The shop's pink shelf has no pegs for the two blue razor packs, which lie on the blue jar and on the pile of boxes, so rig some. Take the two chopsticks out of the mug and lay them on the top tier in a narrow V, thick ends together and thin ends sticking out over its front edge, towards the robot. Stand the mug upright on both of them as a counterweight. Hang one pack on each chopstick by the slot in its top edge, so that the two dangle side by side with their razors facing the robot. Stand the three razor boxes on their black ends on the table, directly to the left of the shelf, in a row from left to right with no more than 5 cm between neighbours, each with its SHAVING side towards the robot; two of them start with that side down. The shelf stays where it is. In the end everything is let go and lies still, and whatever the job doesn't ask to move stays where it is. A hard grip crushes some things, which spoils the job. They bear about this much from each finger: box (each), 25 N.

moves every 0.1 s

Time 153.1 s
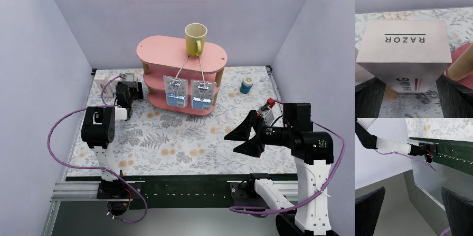C559 R541652318421550536548587485085 L439718433508526596600500492072

hold
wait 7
L500497493
L499495485
L498493472
L498486462
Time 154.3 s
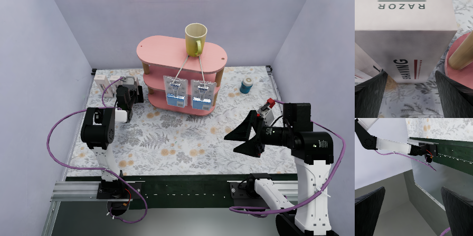C559 R541652318421550536548587485085 L439722429508530595600500492073

L497475457501500500500
L497471455501500500500
L498464453499500500500
L499464448497500500500
L500462454498500500500
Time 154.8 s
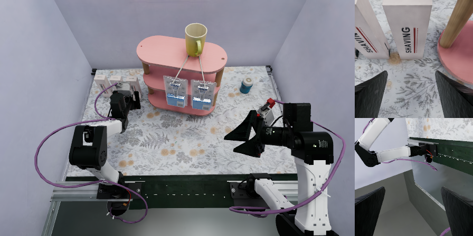C559 R541652318421550536548587485085 L438710410508529595600500492073

L500462461500500500500
L500473473501500500500
L500484481501500500500
L500497488
L500503492
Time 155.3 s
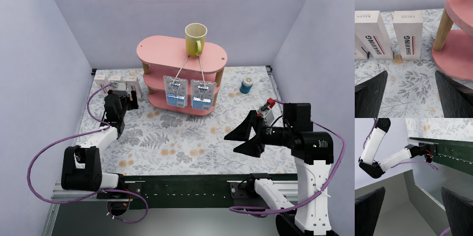C559 R541652318421550536548587485085 L438698403508524597600500491073

L499503494
L499502494
L499502495
L499500496
L500499498
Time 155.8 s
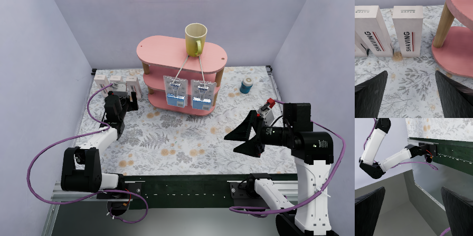C559 R541652318421550536548587485085 L438699402508526596600500491073

L500498499
hold
hold
hold
hold
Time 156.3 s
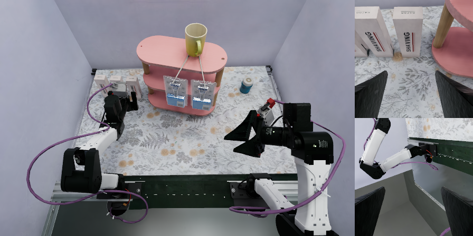C559 R541652318421550536548587485085 L438699402508525596600500491073

hold
hold
hold
hold
hold
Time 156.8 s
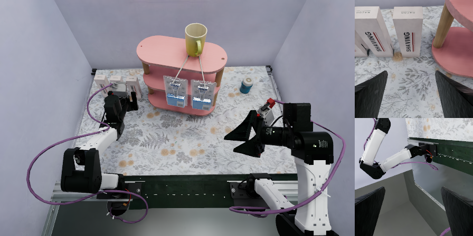C559 R541652318421550536548587485085 L438699402508525596600500491073

hold
hold
hold
hold
hold
